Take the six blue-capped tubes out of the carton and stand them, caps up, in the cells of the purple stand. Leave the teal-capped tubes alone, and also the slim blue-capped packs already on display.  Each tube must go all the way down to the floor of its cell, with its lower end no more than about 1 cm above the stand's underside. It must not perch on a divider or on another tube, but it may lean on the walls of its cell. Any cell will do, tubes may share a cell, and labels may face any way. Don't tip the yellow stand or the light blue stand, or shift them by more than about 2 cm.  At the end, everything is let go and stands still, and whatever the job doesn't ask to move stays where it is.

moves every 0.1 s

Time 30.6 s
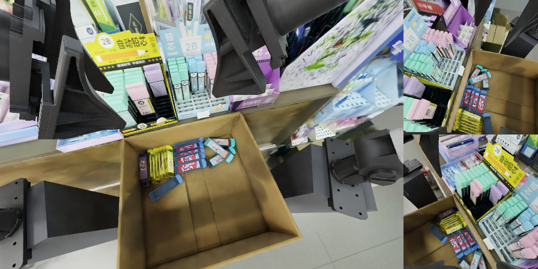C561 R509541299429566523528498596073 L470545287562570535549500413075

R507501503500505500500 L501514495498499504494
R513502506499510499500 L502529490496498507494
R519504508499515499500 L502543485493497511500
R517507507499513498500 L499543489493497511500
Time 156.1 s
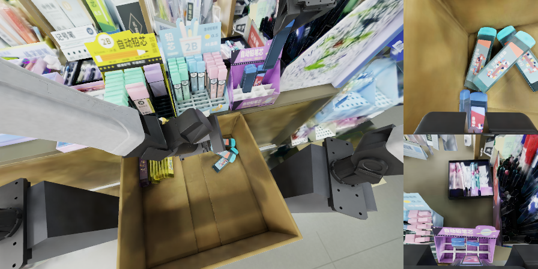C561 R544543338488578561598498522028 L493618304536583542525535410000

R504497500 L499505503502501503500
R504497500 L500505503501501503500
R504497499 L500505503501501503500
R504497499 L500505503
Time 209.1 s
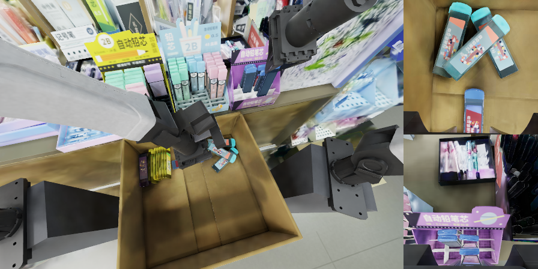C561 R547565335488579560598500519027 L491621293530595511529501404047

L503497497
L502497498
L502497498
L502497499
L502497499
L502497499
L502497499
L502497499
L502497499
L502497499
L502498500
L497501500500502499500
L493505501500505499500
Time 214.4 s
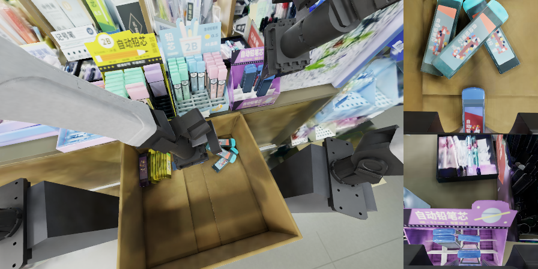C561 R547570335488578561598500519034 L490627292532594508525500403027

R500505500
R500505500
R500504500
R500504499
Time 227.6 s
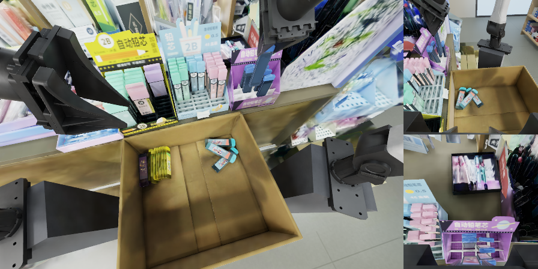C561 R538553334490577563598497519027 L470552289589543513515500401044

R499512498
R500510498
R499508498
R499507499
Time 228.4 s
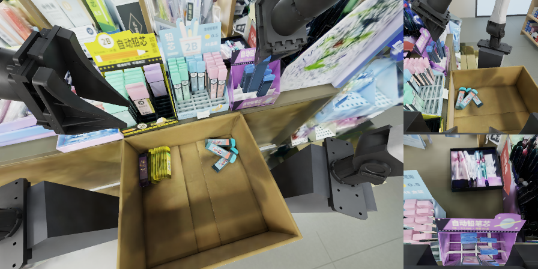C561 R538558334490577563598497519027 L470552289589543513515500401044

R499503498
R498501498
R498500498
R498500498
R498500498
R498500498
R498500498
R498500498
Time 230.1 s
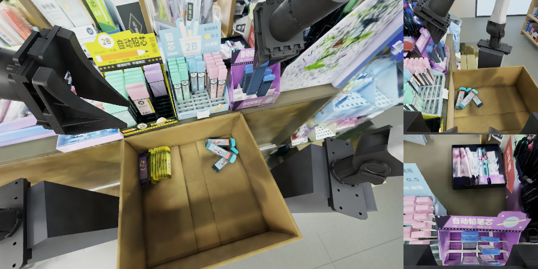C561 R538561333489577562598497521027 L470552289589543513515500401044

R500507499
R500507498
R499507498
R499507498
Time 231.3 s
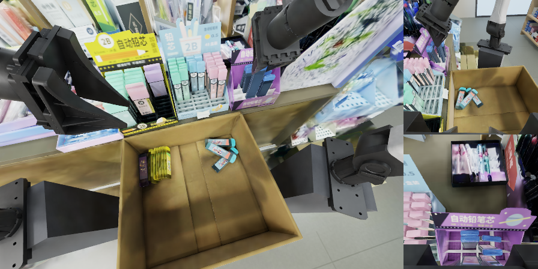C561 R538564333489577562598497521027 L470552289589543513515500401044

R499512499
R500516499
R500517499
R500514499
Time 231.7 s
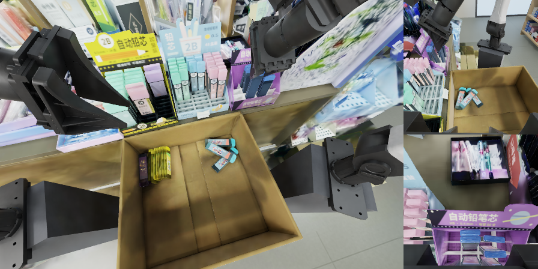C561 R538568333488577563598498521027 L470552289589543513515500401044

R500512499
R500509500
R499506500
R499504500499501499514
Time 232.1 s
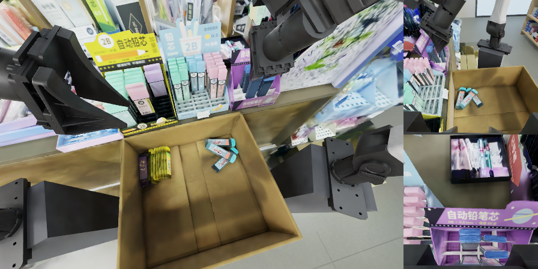C561 R538570333488577563598498521028 L470552289589543513515500401044

R499504500499501499509
R499504500499500499505
R499504500499500499495
R499504500
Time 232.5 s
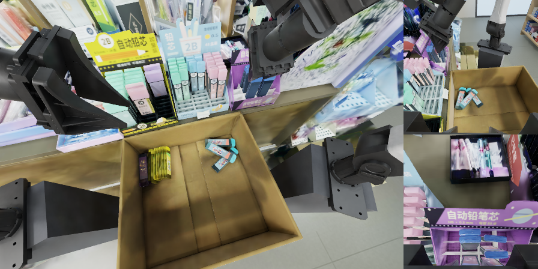C561 R538570333488577563598498520033 L470552289589543513515500401044

R499504500
R499504500
R499504500
R499496499
R498487499
R496478499
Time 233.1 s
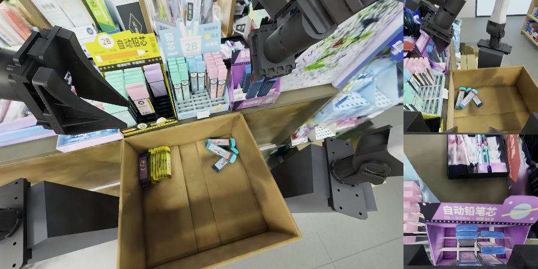C561 R540571332491579561598495520033 L470552289589543513515499401044

R490468503502500502500
R490462493503499503506
R492459482504497503506
R495455470505496504508
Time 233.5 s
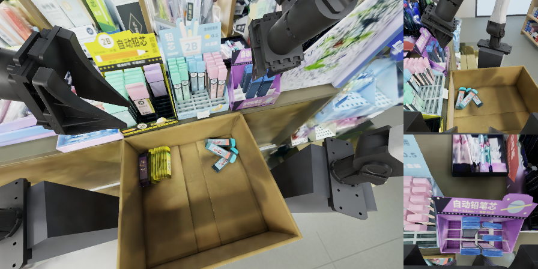C561 R539565328492580559597493523039 L470552289589543513515499401044

R496447466507497507506
R496443465508497509509
R496444465507498509506
R496459479506501508500
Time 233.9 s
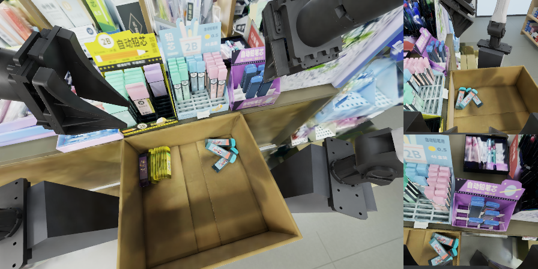C561 R540552314487579560595493531050 L470552289589543513515499401044

R495472494505503508500
R497483503504504506500
R499486503503502504500
R499486502503501504500
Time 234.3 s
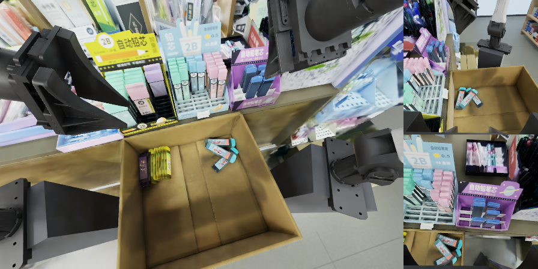C561 R539549312485577562595495529050 L470552289589543513515499401044

R499486502503501504500
R499487502503501504500
R499486502503501504500
R499487502503501504500
R499487502503500503500
R499487501502500503500
R499487501502500503500
R498487501502500504500
R499490501502500503500
R499493501501500502500
R500496501
R500499500500500500500
R500500500
hold
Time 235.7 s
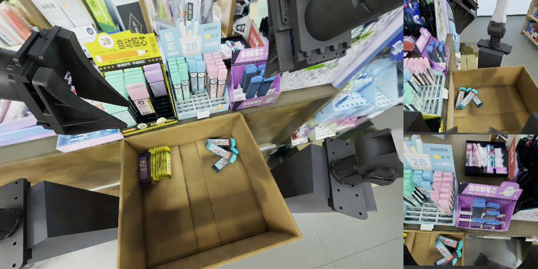C561 R539548312485577562596496529050 L470552289589543513515499401044

hold
hold
hold
hold
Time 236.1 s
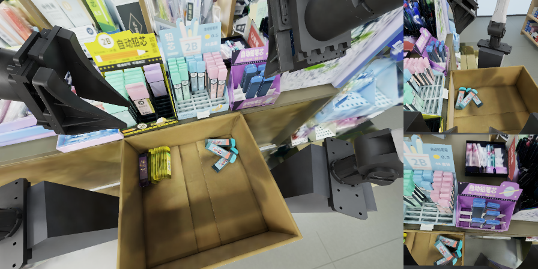C561 R539548312485577562596496529050 L470552289589543513515499401044

hold
hold
hold
hold
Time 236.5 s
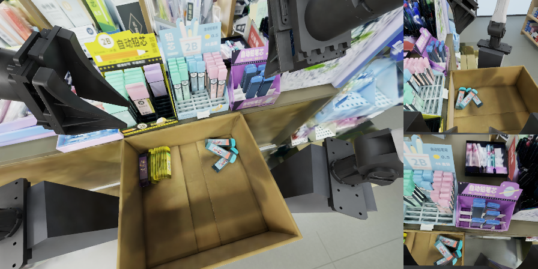C561 R539548312485577562596496529050 L470552289589543513515499401044

hold
hold
hold
hold
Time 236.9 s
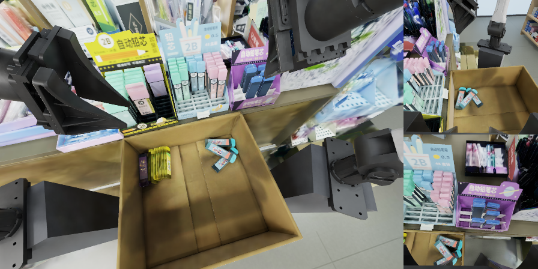C561 R539548312485577562596496529050 L470552289589543513515499401044

done
